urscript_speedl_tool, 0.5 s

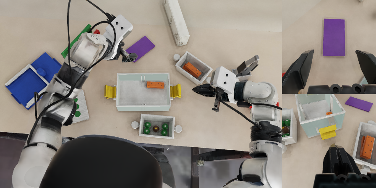R 157 620 208, -78 58 24, 29 0 96, 0. L -42 629 343, 49 78 40, 66 -3 -75, 69. Camera 682, 0 95 30, 100 0 0

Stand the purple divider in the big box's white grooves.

speedl(in_tool([0.000, 0.000, 0.000, 0.00, 0.00, 0.00]), a=5) # right
rq_move(255) # right
speedl(in_tool([-0.002, 0.006, 0.021, 0.00, -0.01, 0.00]), a=5) # left
rq_move(35) # left
